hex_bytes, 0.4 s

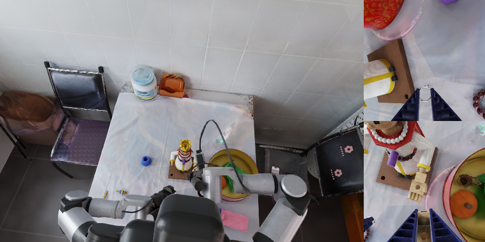R 110 1069 313, -9 88 46, 98 0 20, 18. L -9 1184 245, 47 79 40, -30 57 -77, 17. Camera 1264, 2 87 49, 100 -2 0

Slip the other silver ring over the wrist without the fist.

800800800800800800FFF73F67B7B8A5370FA6BDD4
